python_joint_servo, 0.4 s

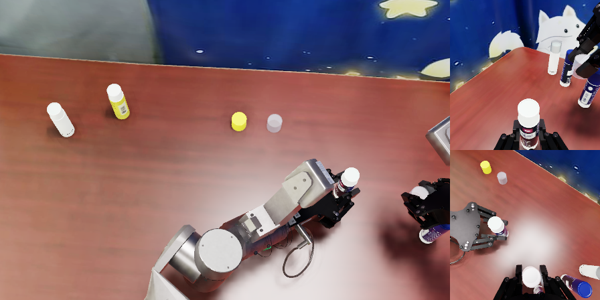R joints 46 76 -58 -116 70 49 5, 433 -230 136, 44 36 -82, 64 -77 0, 24. L joints -5 -1 33 -90 7 24 -22, 456 -139 71, 57 -75 -34, -80 -60 0, 24. Camera 150 14 966, 36 4 -93, 11 -99 0
right.servo_j([0.809, 1.318, -1.009, -2.016, 1.214, 0.863, 0.087])
right.gripper.move(0.024)
left.servo_j([-0.080, -0.013, 0.580, -1.574, 0.116, 0.412, -0.383])
left.gripper.move(0.024)

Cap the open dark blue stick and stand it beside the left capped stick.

right.servo_j([0.828, 1.339, -1.009, -1.984, 1.179, 0.853, 0.155])
right.gripper.move(0.000)
left.servo_j([-0.196, -0.078, 0.690, -1.399, 0.059, 0.368, -0.294])
left.gripper.move(0.000)
